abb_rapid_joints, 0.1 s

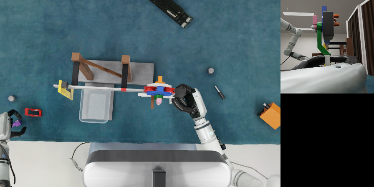R joints 16 -108 23 -70 -106 63 75, 383 -97 209, 6 86 50, 100 -7 -1, 9, tips 3 107 102, -9 117 134, -14 82 80, -29 82 69, -48 84 66. L joints -36 -71 34 -96 41 87 -15, 304 457 90, 25 -50 -83, 90 44 0, 34, tips -4 95 114, 14 123 138, 14 82 75, 29 81 63, 47 85 58. Camera 218 13 1135, 19 0 -98, 0 -100 0
T_ROB_R: MoveAbsJ [15.5,-107.5,23.0,-69.7,-106.0,63.0,75.3], vmax, fine, tool0;
T_ROB_R: g_MoveTo 9.2;
T_ROB_R: Set_thumb [2.9,107.0,101.9];
T_ROB_R: Set_index [-9.2,116.6,134.1];
T_ROB_R: Set_middle [-13.7,82.2,80.0];
T_ROB_R: Set_ring [-29.1,81.9,68.7];
T_ROB_R: Set_little [-48.2,84.3,66.0];
T_ROB_L: MoveAbsJ [-36.3,-71.3,33.6,-96.4,40.8,87.2,-15.0], vmax, fine, tool0;
T_ROB_L: g_MoveTo 33.9;
T_ROB_L: Set_thumb [-4.0,94.7,114.3];
T_ROB_L: Set_index [13.6,122.6,138.0];
T_ROB_L: Set_middle [13.8,82.1,75.5];
T_ROB_L: Set_ring [28.8,81.3,63.5];
T_ROB_L: Set_little [46.8,85.2,58.2];

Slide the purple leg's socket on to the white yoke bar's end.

T_ROB_R: g_MoveTo 0.0;
T_ROB_R: Set_thumb [2.8,106.6,102.8];
T_ROB_R: Set_index [-9.2,116.5,134.1];
T_ROB_R: Set_middle [-13.6,82.2,79.8];
T_ROB_L: MoveAbsJ [-29.6,-83.0,32.5,-82.6,36.6,96.3,-4.8], vmax, fine, tool0;
T_ROB_L: g_MoveTo 41.1;
T_ROB_L: Set_thumb [-4.0,94.9,114.0];
T_ROB_L: Set_index [13.6,122.3,137.9];
